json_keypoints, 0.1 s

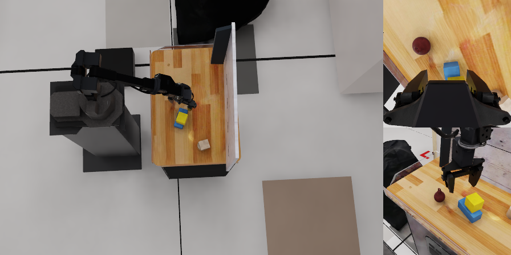R 275 -20 80, 0 -1 -100, 88 -47 0, 55. Camera 297 -381 1489, 0 19 -98, 100 -5 -1
{"arm": {"points": [274.9, -19.5, 199.5, 242.0, -2.9, 79.4, 308.3, -37.8, 79.7]}}

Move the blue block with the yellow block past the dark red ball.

{"arm": {"points": [280.4, -25.8, 202.8, 245.5, -12.1, 82.6, 315.9, -40.6, 82.9]}}
